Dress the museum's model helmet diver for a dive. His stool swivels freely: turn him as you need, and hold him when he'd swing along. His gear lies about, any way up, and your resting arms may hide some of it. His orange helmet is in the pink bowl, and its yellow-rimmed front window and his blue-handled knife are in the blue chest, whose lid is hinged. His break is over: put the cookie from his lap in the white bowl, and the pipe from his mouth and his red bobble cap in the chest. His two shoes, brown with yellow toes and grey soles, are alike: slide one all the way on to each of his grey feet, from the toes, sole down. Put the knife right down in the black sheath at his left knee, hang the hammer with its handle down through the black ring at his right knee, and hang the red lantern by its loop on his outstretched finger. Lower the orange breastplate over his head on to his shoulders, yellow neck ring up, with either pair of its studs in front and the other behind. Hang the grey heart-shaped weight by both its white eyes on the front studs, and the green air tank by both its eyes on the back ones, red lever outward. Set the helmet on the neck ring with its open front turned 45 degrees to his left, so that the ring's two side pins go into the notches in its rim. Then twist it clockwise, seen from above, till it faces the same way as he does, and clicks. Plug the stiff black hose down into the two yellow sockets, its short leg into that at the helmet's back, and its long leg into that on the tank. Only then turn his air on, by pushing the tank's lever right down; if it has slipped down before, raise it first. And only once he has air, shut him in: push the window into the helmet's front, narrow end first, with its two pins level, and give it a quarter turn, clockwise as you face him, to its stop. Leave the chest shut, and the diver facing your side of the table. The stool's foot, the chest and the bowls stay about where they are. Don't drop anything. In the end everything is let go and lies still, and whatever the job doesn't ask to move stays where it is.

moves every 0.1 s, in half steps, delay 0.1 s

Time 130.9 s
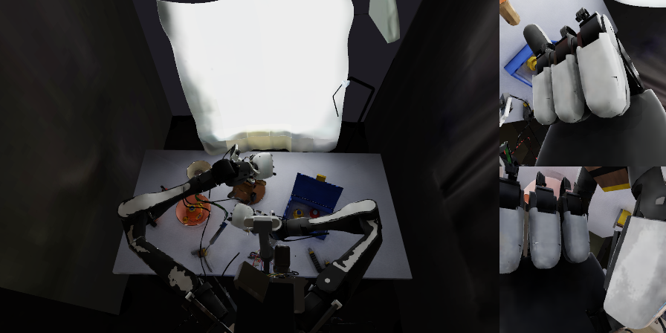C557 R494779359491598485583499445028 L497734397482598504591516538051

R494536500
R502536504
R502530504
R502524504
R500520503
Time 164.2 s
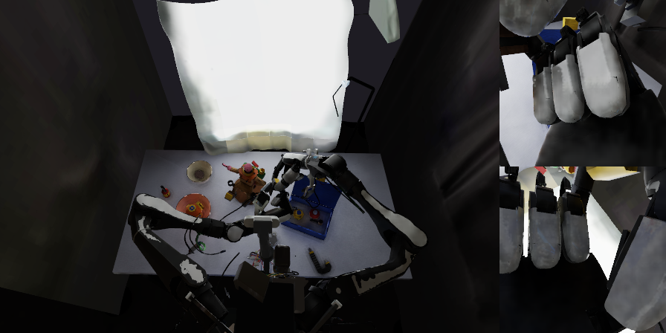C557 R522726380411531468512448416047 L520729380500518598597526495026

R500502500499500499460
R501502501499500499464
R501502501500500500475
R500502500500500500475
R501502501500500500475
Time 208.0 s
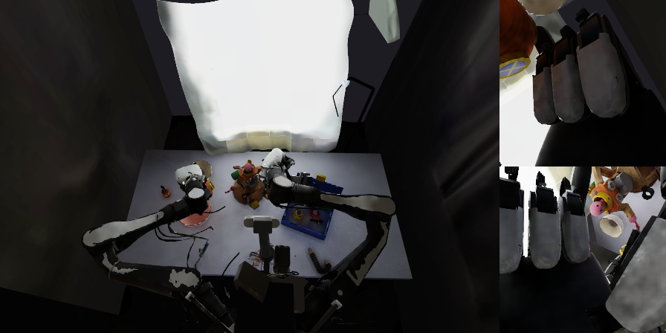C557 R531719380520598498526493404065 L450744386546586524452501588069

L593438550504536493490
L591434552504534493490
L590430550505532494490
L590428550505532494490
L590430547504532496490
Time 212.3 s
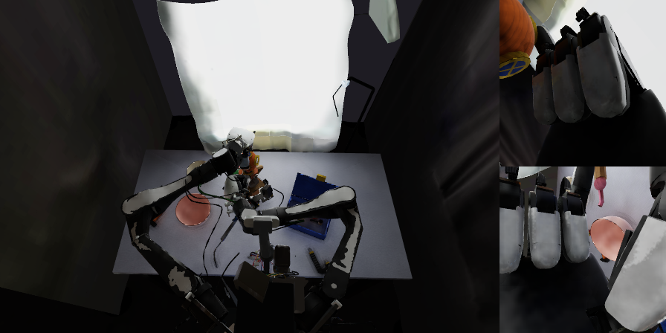C557 R495740380534588532570499429050 L493727410549587494516498599069

R438530514511478491495 L500510497
R433530520515476489500 L499510499
R444528514511480491500 L499510499
R448534509511480491500 L499510499
R452532513514480491500 L499510499
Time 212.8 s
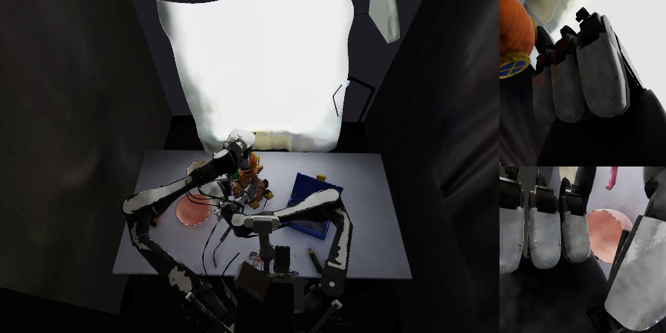C557 R482746384534581548581500442046 L493729410549587493516498599069

R458534513511482491500 L497510497
R478534512505488494500 L497510497
R492530514503494497500 L499508499
R502526515 L499506499
R506520514 L499506499
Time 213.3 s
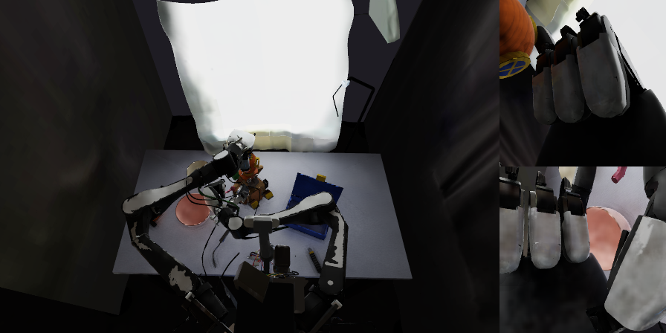C557 R477753388532577555587500450046 L493730410548587493516499599069

R505516513501498499500 L499506499
R503514511 L499506499
R503510508 L499510499
R504504504 L499512499
R501500501 L497514497
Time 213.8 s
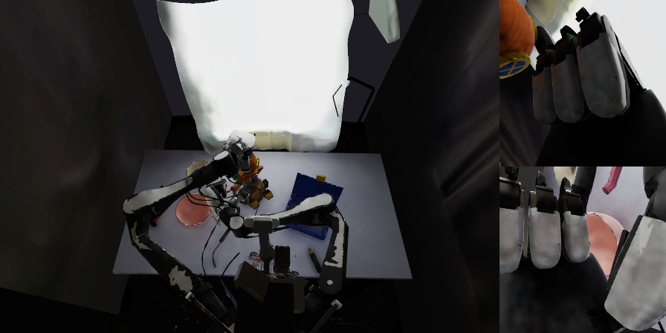C557 R477755389532577556587499451046 L493731410549587494516498599069

L497514497
L499510499
L497504500
hold
hold
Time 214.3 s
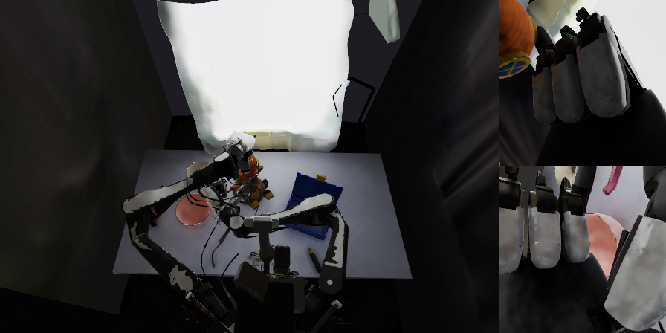C557 R478755389532576556587499451046 L493733409548587493516499599069

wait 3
R503508506
R505514510
R508516512
R506510508
R506508508
R503508508
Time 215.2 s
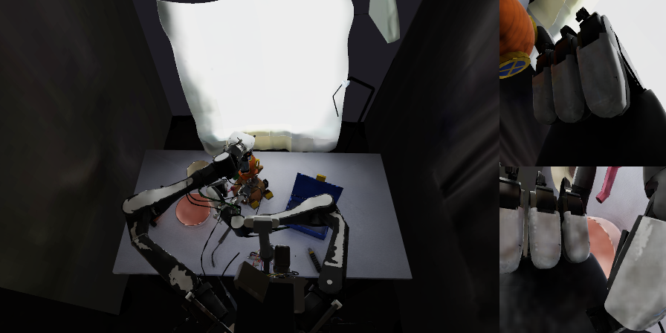C557 R478757391532577556587500451046 L493733409549587493516499599069

R506512511
R506512511
R505508507
R502502504
R501500501500500500460
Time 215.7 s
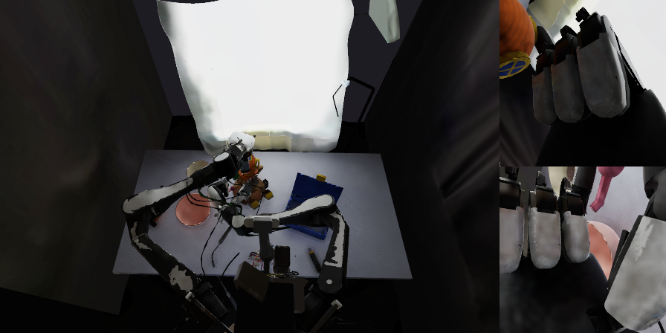C557 R479760392532577556587499451046 L493733409549587493516499599069

R501500501500500500460
R501500501500500500469
R500500500500500500485
R500500500500500500485
R500500500500500500485
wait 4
L499504499500500503490
L496506499
L497506500
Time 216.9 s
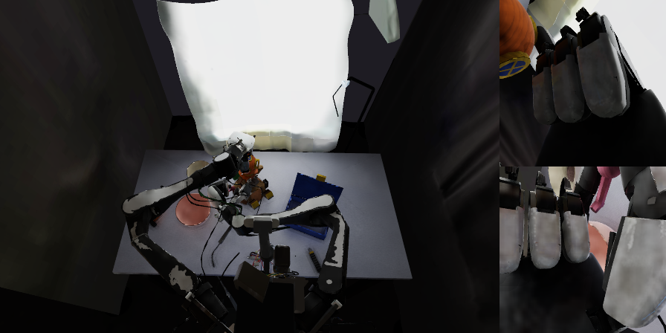C557 R479760392532577556587499451019 L493733409548587493516499599069

L500506500
L500506500
L500508500
L500508500
L500506500
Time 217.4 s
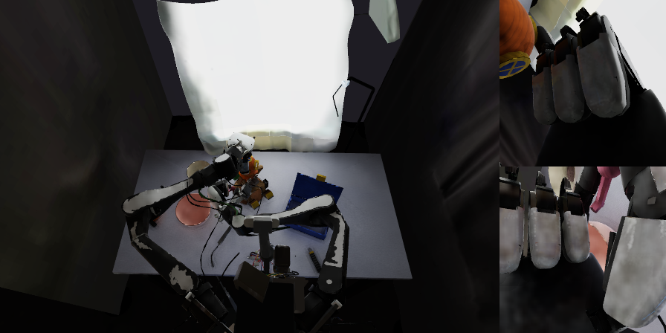C557 R479760392532577556587499451019 L492735409547588493516499599069

L500506500
L500506500
L500510500
L500512500
L500514500
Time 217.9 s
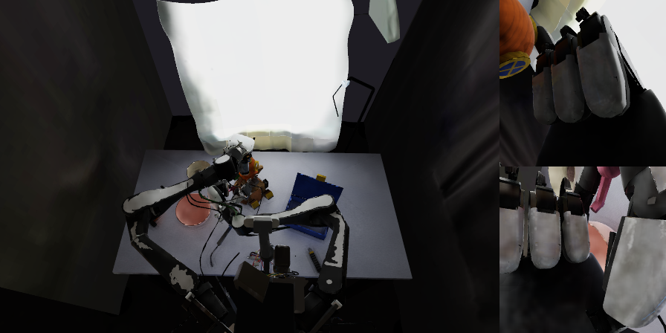C557 R479760392532577556587499451019 L492737409547588493516499599069

L500514500
L500514500
L500514500
L500508500
hold
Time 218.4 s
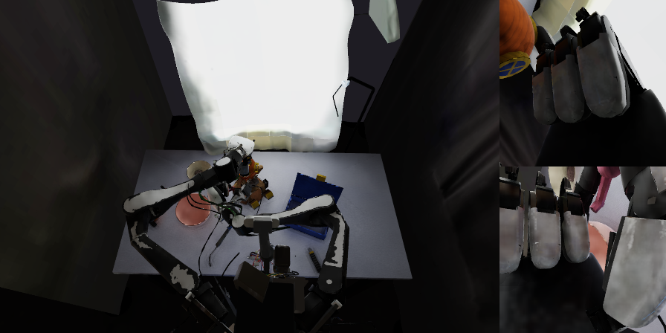C557 R479760392532577556587499451019 L492740410548588494516499599069

hold
hold
hold
L500500500
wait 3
L500500500500516500490
L501500501500530500490
L503500503498536496490
L502500504497536494490
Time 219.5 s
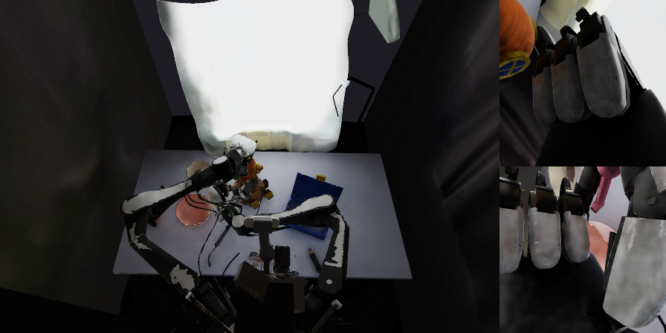C557 R479760392532577556587499451019 L493740410544589486534498594069

L499500504497532494490
L502500504497530494490
L502500504496526496490
L503500503494524495490
L501500501496522496490
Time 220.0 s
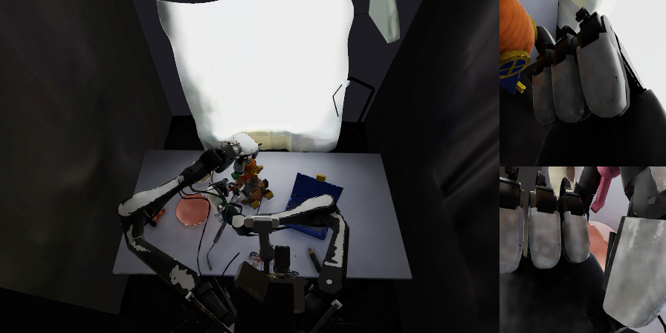C557 R479760392532577556587499451019 L493740410538589475558498581069

L501500501496522496490
L501500501496526496490
L501500501493528496490
L503500503493530496490
L503500503494532497490
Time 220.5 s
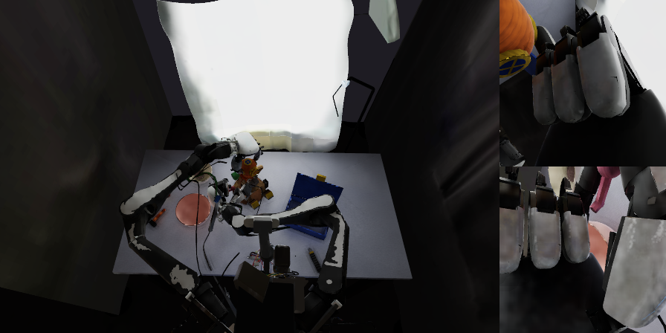C557 R479760392532577556587499451019 L493740411531589466577498564069

L501500501497518497490
L503498500497506497490
hold
hold
hold
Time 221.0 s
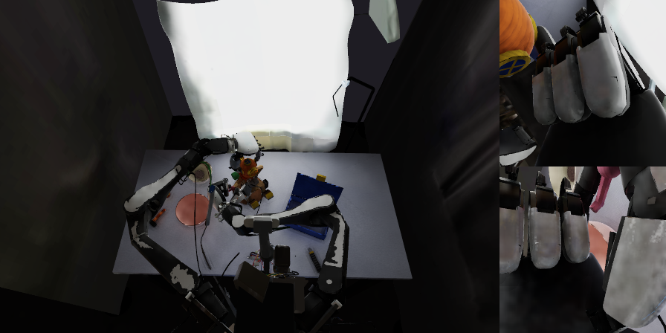C557 R479760393532577556587500451019 L493740411529587461583498556069

hold
R500500500500500500529 L501500501501502501522
R500500500500500500529 L501500501501502501522
R500500500500500500523 L501500501501500501519
R500500500500500500514 L500498500499498499511
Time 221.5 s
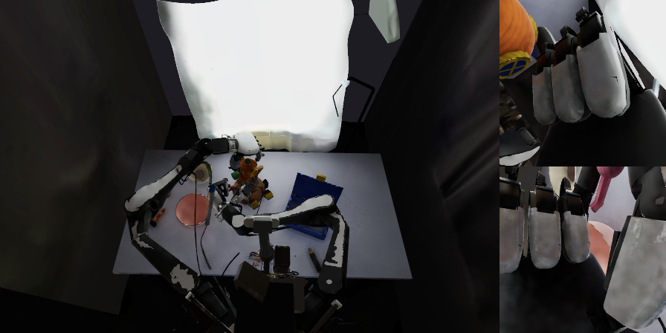C557 R479760393532577556587500451030 L493740411527588461584498554076

R500500500500500500510 L500498500499498499507
R500500500500500500507 L500498500499498499505
R500500500500500500506
R500500500500500500506
R500500500500500500505
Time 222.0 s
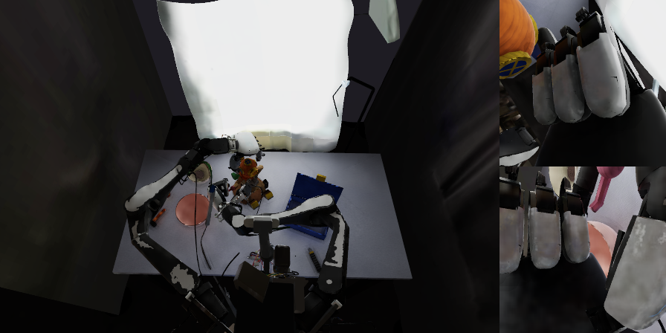C557 R479760393532577556587500451037 L494740411527588461584498554081

R494488492500500500505 L496488507
R491476483500500500505 L492476512
R480458468499500501505 L484454523
R472442460501498501505 L479438532
R473456470500498503505 L487456523
R484482482500498503505 L495484512
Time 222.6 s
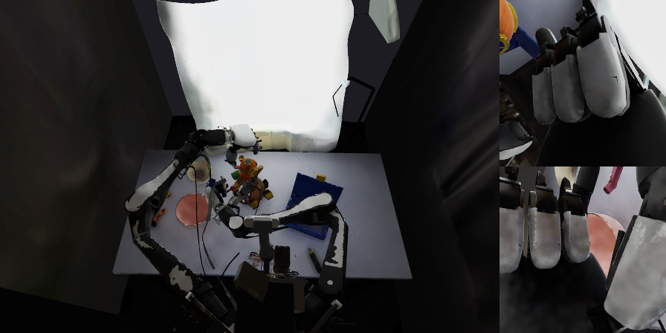C557 R477752388533576556587499450037 L490731415528588461584498555081

R494496495499498501505
R501502499500500500505 L503504497
R501500499500500500505
R501500499500500500505
R499500499500500500505
